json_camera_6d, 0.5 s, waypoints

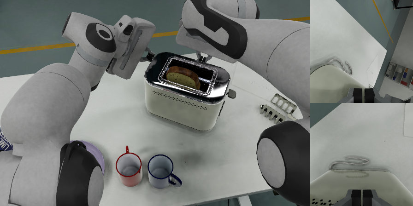R 156 -142 839, -14 65 75, 92 37 -15, 2. L -16 -158 862, 80 21 56, 47 -80 -37, 3. Camera 770, 0 -58 -81
{"right": {"position": [0.156, -0.142, 0.839], "rotation": [0.375, -0.662, 0.649, 0.916, 0.370, -0.152], "gripper": 0.002}, "left": {"position": [-0.016, -0.158, 0.862], "rotation": [-0.370, -0.564, 0.738, 0.473, -0.798, -0.373], "gripper": 0.003}}

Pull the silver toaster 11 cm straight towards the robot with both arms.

{"right": {"position": [0.152, -0.120, 0.828], "rotation": [0.376, -0.665, 0.645, 0.916, 0.371, -0.151], "gripper": 0.000}, "left": {"position": [-0.005, -0.139, 0.849], "rotation": [-0.372, -0.566, 0.736, 0.477, -0.797, -0.371], "gripper": 0.000}}
